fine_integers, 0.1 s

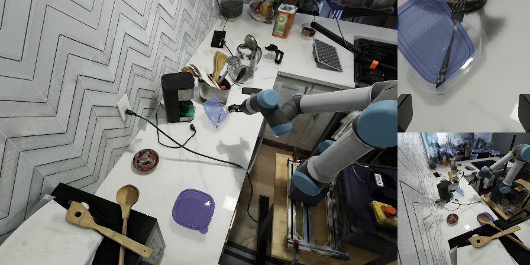R 440 -107 197, 43 -40 -81, -85 -48 -21, 85. Camera 314 770 1093, 23 -59 -78, -93 -37 1
43974,-10711,19684,24366,-15387,9154,8494

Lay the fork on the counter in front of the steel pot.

44951,-11331,19330,24173,-15482,9611,8494
